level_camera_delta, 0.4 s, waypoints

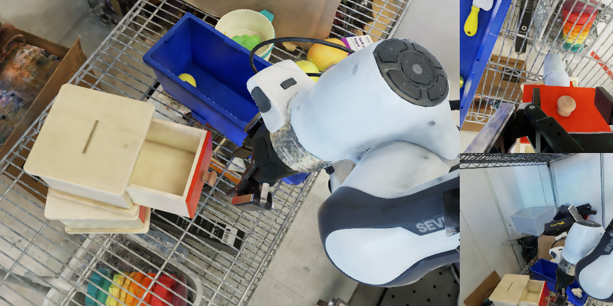R 11 638 235, -42 91 6, -15 0 -99, 60. Camera 823, 0 92 39, 100 0 0

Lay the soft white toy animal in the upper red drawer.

R556488563500438464502
